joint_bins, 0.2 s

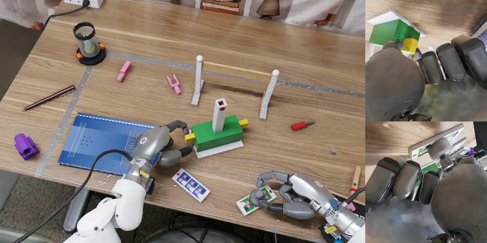R joints -62 -51 -35 -84 -8 43 -1, 367 -71 51, -17 85 -50, -98 -20 0, 33, tips -45 -143 235, -42 -183 234, -11 -138 135, 9 -142 131, 21 -151 119. L joints 76 38 24 -111 21 14 23, 482 137 50, 43 -63 -64, 84 55 2, 28, tips -53 152 228, -51 187 228, -18 148 133, 0 151 127, 13 162 117. Camera 28 57 903, 51 11 -86, 20 -98 0

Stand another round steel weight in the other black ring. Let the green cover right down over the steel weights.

128 130 127 128 126 127 127 96 128 128 128 128 128 128 128 128 128 128 128 128 128 128 128 126 126 130 131 129 128 129 80 128 128 128 128 128 128 128 128 128 128 128 128 128 128 128
